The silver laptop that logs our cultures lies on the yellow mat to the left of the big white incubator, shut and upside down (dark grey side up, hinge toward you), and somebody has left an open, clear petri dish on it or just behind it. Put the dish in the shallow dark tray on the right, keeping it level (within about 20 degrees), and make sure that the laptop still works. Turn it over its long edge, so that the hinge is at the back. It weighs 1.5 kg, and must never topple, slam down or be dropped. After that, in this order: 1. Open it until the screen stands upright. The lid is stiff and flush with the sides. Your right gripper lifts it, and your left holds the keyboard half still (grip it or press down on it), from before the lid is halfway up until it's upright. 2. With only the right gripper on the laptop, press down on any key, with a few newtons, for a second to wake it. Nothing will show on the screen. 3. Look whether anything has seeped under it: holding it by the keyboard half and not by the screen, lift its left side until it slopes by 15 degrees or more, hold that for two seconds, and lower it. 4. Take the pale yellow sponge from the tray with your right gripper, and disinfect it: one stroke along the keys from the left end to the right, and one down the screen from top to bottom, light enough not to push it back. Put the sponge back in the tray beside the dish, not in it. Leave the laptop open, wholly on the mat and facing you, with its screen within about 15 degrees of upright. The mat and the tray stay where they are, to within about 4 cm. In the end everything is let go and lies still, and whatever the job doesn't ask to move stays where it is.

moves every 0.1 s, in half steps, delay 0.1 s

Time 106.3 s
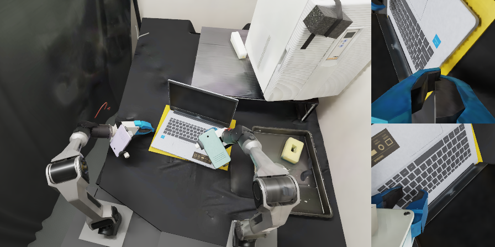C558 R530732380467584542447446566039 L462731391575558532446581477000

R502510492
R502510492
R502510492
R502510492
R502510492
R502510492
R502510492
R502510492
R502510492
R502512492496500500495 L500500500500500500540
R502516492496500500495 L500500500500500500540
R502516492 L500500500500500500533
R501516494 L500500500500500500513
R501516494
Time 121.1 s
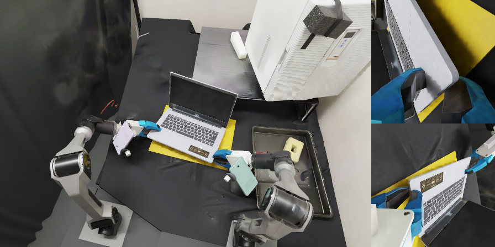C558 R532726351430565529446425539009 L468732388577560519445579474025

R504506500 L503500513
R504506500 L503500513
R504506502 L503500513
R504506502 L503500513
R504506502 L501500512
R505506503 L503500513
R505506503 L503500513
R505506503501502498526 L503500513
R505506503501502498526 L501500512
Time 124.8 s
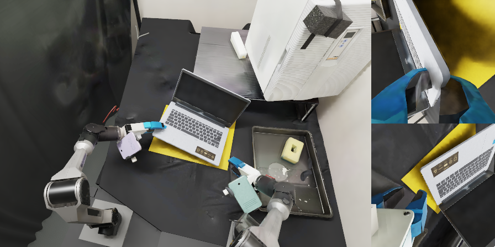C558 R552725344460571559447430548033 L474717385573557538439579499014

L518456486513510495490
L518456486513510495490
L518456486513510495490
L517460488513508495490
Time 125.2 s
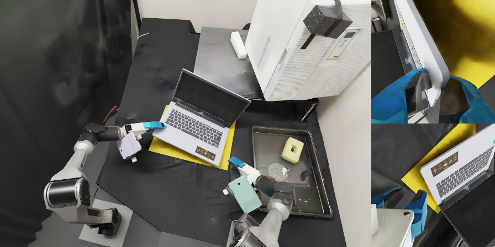C558 R552725344461571559447430548033 L475716385573557538439579500014

L514468489511508496490
L511480492506506496490
L504492497
hold
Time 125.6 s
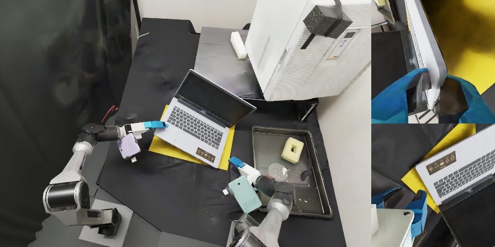C558 R552725344461571559447430548033 L477710384576553539440580508012

L496506503
L496508505
L496508505
L496508503
L496506503
L496506503
L496506503
L496506503
L496504503
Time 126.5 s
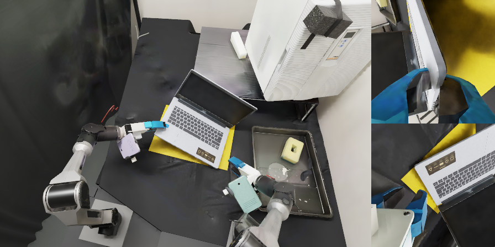C558 R552725344461571559447430548033 L477710384576552538441580508012

L496504503
L496504503
L496502503
L496502503
L497502501
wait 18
L496512503497498501490
L494522504496496500490
L492536503492494498490
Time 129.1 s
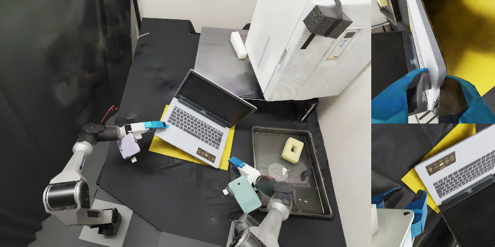C558 R552725344461571559447430548033 L477711383576552538441581507012

L492550503489494499490
L494560504487494500490
L494568504486494502490
L492574503485494504490
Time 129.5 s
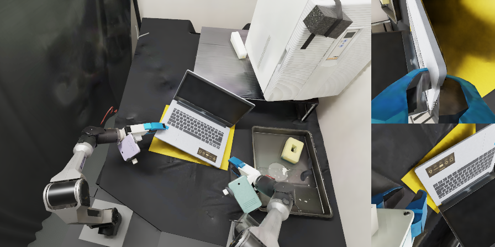C558 R552725344461571559447430548033 L477714383577551538445583501012

L490580502487496505490
L491580500486498506490
L490576497488500507490
L494560495491502509490
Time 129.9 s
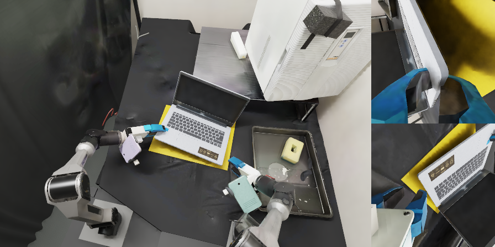C558 R552725344461571559447430548033 L476722384577552537447584493014

L497554492492502507490
L500550491492504507490
L501546489492506507490
L502546487492506507490
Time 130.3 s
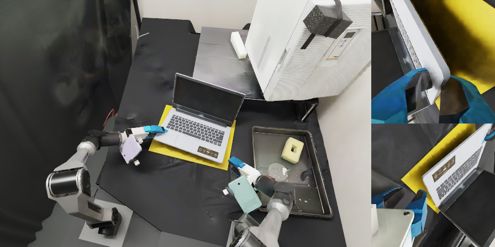C558 R552725344461571559447430548033 L475727385576553537447584488015

L502542487493506505490
L502540487495506506490
L503540486493508505490
L503544486490506506490
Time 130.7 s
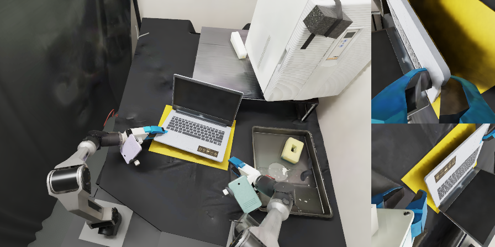C558 R552725344461571559447430548033 L474729385577553536448584486015

L503542486490506506490
L503540484490506506490
L503540484490506506490
L504540482490506506490
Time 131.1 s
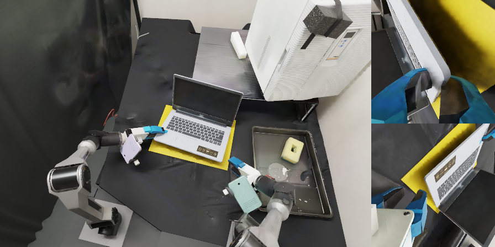C558 R552725344461571559447430548033 L474729386577553536448584487015

L504540482490506506490
L504538482490506506490
L503536484492504507490
L503536484492504507490
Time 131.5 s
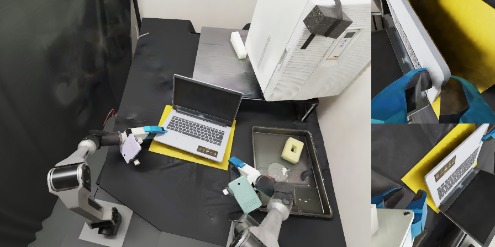C558 R552725344461571559447430548033 L474729386577553535448584487015

L504536482492504507490
L503532484492504507490
L503532484492504507490
L503530486493504505490
L503530486493504505490
L503530486493502505490
L503530486493502505490
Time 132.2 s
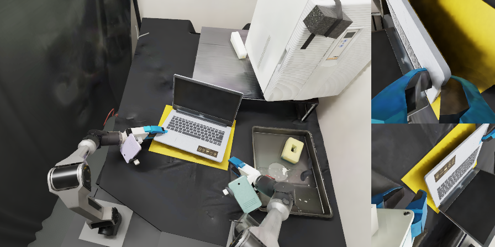C558 R552725344461571559447430548033 L475730386577553535448584487015

L503530484493502505490
L503530486493502505490
L503528486493502505490
L503528486493502505490
L503528486493502505490
L503528486493502505490
L500526487493502505490
L500526487493502505490
L500526487493502505490
L500526487496502505490
L500526487496502505490
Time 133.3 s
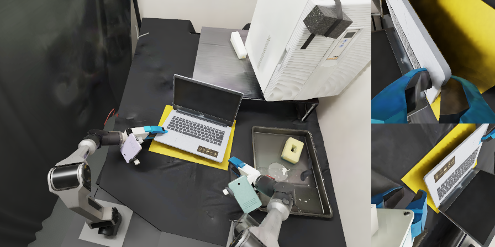C558 R552725344461571559447430548033 L475730386577554534448584486015

L501526485496502505490
L502526487496502505490
L502526487496502505490
L500526487496502505490
L500524487496502505490
L500524487496502505490
L502524487496502505490
L502524487496502505490
L500520487496502505507
L500514487496502505500
L500516487496502505500
L503502490496502500507
L504488495
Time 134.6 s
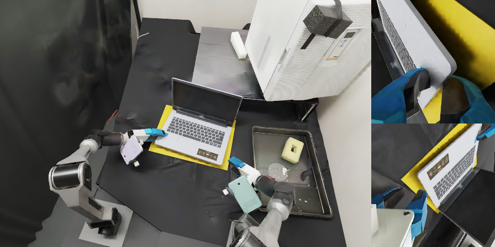C558 R552725344461571559447430548033 L474735384575559531443581485019

L505484498499498493507
L506480501502498492500
L506484501502498492500
L504484500502498492500
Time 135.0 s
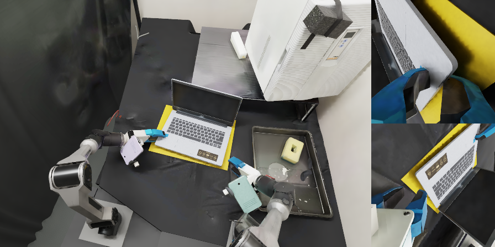C558 R552725344461571559447430548033 L474736383574559531442580485019

L504482500502498492500
L504482500502498492500
L504484500502498492500
L504484500502498492500
L504484500499498493500
L504484500499498493500
L504486500
